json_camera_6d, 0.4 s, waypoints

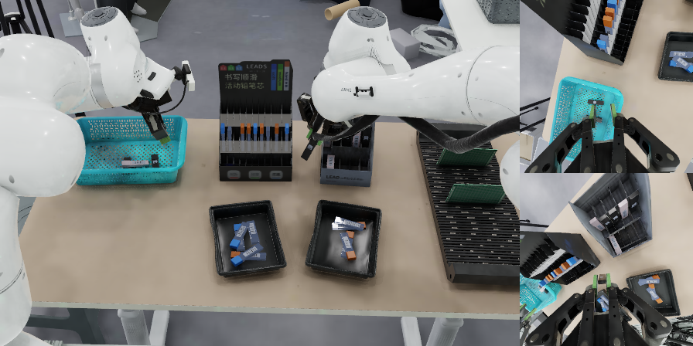R 125 -82 1299, -17 54 82, 81 55 -20, 15. L -220 -91 1329, 20 56 81, 33 73 -59, 30. Camera 968, 0 -74 -68
{"right": {"position": [0.125, -0.082, 1.299], "rotation": [0.562, -0.630, 0.536, 0.809, 0.554, -0.197], "gripper": 0.015}, "left": {"position": [-0.220, -0.091, 1.329], "rotation": [0.921, -0.388, 0.039, 0.334, 0.734, -0.591], "gripper": 0.030}}

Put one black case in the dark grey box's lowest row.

{"right": {"position": [0.206, -0.083, 1.308], "rotation": [0.312, -0.901, 0.302, 0.950, 0.301, -0.083], "gripper": 0.000}, "left": {"position": [-0.274, -0.091, 1.372], "rotation": [0.963, -0.220, 0.156, 0.267, 0.705, -0.657], "gripper": 0.030}}
